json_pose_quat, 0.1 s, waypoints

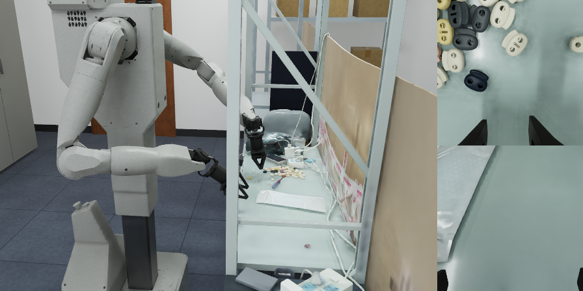R 499 -231 94, 83 0 -56, 1 -100 1, 89. L 554 136 45, 18 1 -98, 4 -100 -1, 29. Base. Camera 543 -1617 782, -10 93 -34, 99 10 0
{"right": {"position": [0.499, -0.231, 0.094], "rotation": [0.000, 0.883, 0.005, 0.469], "gripper": 0.089}, "left": {"position": [0.554, 0.136, 0.045], "rotation": [0.004, -0.996, -0.018, -0.091], "gripper": 0.029}, "base": [0.000, 0.000, 0.000]}

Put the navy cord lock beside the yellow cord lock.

{"right": {"rotation": [-0.003, 0.883, 0.004, 0.469]}, "left": {"position": [0.555, 0.147, 0.037], "rotation": [0.011, -0.996, -0.041, -0.082]}, "base": [-0.001, 0.000, 0.000]}
